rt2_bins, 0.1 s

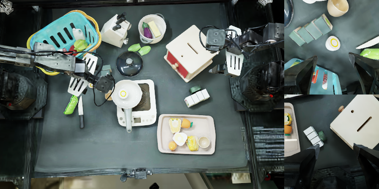R 42 -250 213, 8 42 -90, 99 -17 1, 61. L 35 186 84, 11 -6 -99, -88 46 -12, 58. Camera -257 -11 935, 26 0 -97, -3 -100 0

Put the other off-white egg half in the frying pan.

0 128 128 128 128 128 128 0 128 128 128 128 128 128 8
